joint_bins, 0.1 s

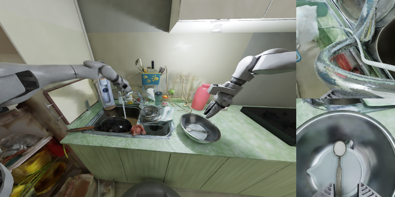R joints 102 -69 -159 -95 39 -22 72, 482 -383 176, 7 25 -97, 97 -24 0, 29. L joints -53 54 104 -85 6 -10 -44, 757 184 212, 60 -29 -74, -48 61 -63, 0. Base. Camera 43 27 554, 87 -1 -49, -1 -100 0

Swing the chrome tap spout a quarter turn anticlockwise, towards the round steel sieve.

128 128 128 128 128 128 128 64 127 130 128 121 128 134 127 0 128 128 128
